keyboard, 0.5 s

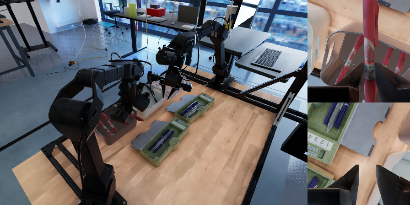R 56 466 603, -25 93 -28, -95 -18 26, 17. L -114 490 529, -13 97 22, -33 17 -93, 10. Camera 629, 0 64 77, 100 0 0

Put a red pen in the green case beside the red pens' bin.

R> f8 w57 i7 q14 j2 z4 L> d50 f11 s28 i1 q15 l7 x10
